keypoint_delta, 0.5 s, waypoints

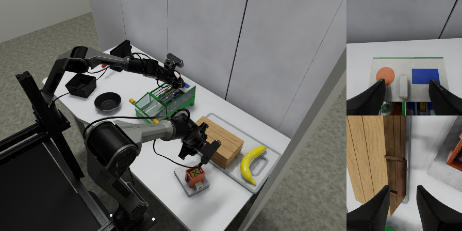R 95 712 521, 31 88 35, -60 47 -65, 34. L 24 692 874, 54 69 48, 67 0 -75, 60. Camera 836, 0 73 69, 100 0 0

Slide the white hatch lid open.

R500500500497502497502498502 L500500503488501513511502486
